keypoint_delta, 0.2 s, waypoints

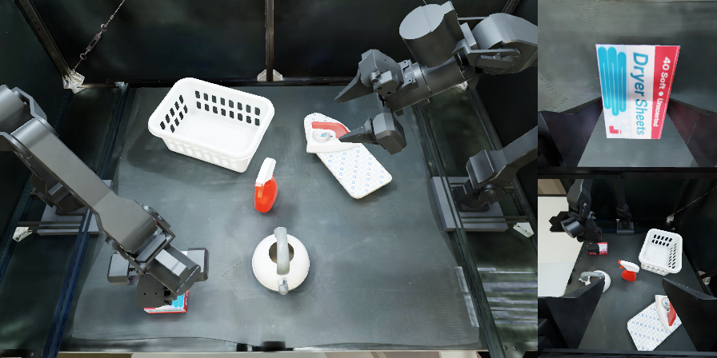R 131 475 433, -77 64 3, 2 -2 100, 86. L -212 752 239, 0 100 1, -100 0 -5, 86. Camera 777, 0 84 54, 100 0 0

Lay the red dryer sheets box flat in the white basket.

R500500500500500500500500500 L500502499504500502495500501
